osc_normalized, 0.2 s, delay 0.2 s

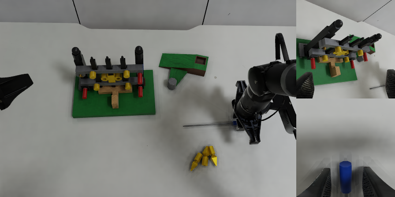R 301 -257 15, 0 -3 -100, -100 -6 0, 30. L 274 237 250, 71 -55 -44, -16 -73 66, 68. Camera 11 -14 700, 47 0 -89, 1 -100 0

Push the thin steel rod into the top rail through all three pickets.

[-0.003, -0.004, -0.004, 0.000, 0.008, -0.002, 1.00, 0.000, 0.000, 0.000, 0.000, 0.000, 0.000, -0.38]
